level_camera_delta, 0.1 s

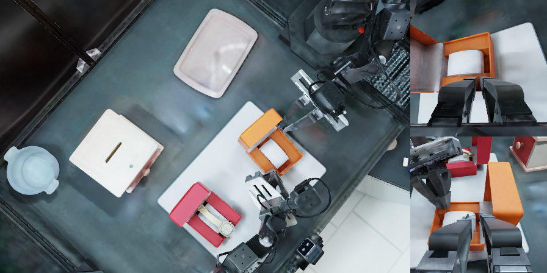R 179 718 96, -65 51 -56, -65 0 76, 0. L 168 793 -14, 32 71 63, 61 35 -71, 3. Camera 848, 0 100 10, 100 0 0

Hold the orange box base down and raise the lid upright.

R497504504501502501500 L493506499498499502515
